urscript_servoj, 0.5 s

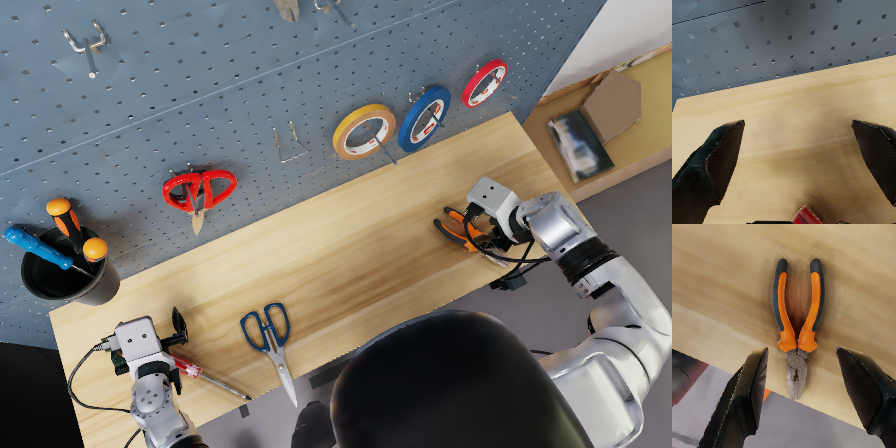R joints -18 -55 12 6 15 55 46, 226 -291 72, 26 14 -95, 48 -87 0, 56. L joints -13 26 15 36 -7 -3 -18, 304 296 51, 85 3 -52, -7 -98 -16, 82. Camera 97 44 821, 30 -13 -94, -39 -92 0
servoj([-0.3179, -0.9679, 0.2026, 0.0970, 0.2670, 0.9650, 0.7954]) # right
rq_move(82) # right
servoj([-0.2353, 0.4483, 0.2547, 0.6244, -0.1154, -0.0523, -0.3143]) # left
rq_move(0) # left

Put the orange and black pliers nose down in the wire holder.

servoj([-0.3580, -0.8840, 0.2497, 0.2545, 0.2197, 0.8559, 0.7709]) # right
rq_move(78) # right
